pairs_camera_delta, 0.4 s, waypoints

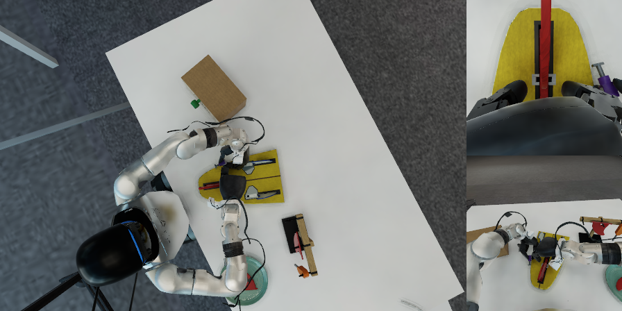R -27 103 988, -26 6 96, -14 -99 3, 39, tips -24 59 122, -25 112 123, -53 48 55. L -39 24 1001, -82 45 36, 57 57 60, 16, tips 23 70 120, 27 103 117, 58 47 55. Camera 1049, 0 -4 -100

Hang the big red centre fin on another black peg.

R: position x=-3 y=+1 z=+14 rotation rx=-0.5 ry=+0.3 rz=+0.4 grip=-3 thumb thumb_x=+0 thumb_y=+0 thumb_z=+0 index index_x=+0 index_y=+0 index_z=+0 middle middle_x=+0 middle_y=+0 middle_z=+0 | L: position x=-7 y=-2 z=+17 rotation rx=+2.1 ry=-1.6 rz=-1.2 grip=-16 thumb thumb_x=+0 thumb_y=+0 thumb_z=+0 index index_x=+0 index_y=+0 index_z=+0 middle middle_x=+0 middle_y=+0 middle_z=+0
